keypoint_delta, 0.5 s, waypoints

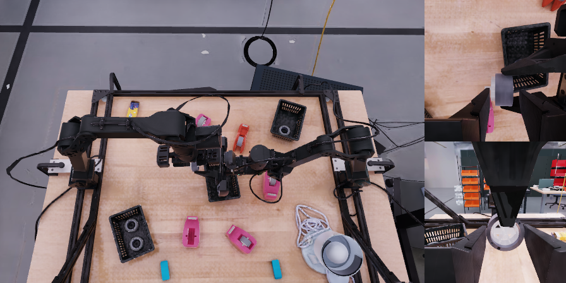R -19 881 301, -100 0 -1, -1 0 100, 34. L -32 858 301, 17 98 0, 98 -17 2, 28. Camera 1060, 2 92 40, 100 -3 0

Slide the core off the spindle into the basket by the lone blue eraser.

R500501500500500535501500466 L496486499504499502496501502
